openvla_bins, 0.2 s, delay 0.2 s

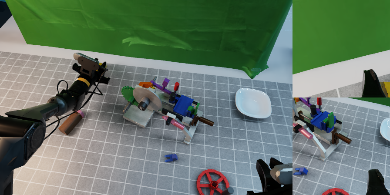R 247 138 423, -3 -39 92, 99 -11 -2, 18. L -186 -135 835, 27 -64 72, 92 40 1, 29. Camera 661, 0 -58 -82

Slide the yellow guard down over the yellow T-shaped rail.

128 128 128 128 128 128 45 128 128 128 128 128 128 72
